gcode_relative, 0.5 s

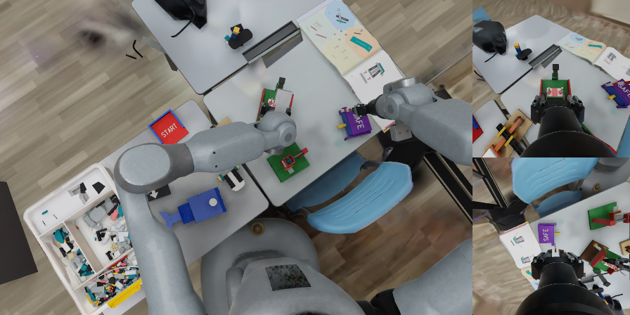R 522 -332 157, 25 4 -97, -16 99 0, 23. L 574 -79 108, 48 -14 -87, -31 -95 -1, 51. Camera 257 85 1165, 14 -2 -99, -10 -100 0

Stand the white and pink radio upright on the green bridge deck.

T1 G91 G1 X0.1 Y0.5 Z-0.1 A0.1 B0.0 C-0.1 S23.1
T2 G91 G1 X0.2 Y-0.2 Z0.3 A-0.4 B-0.2 C-0.2 S66.7
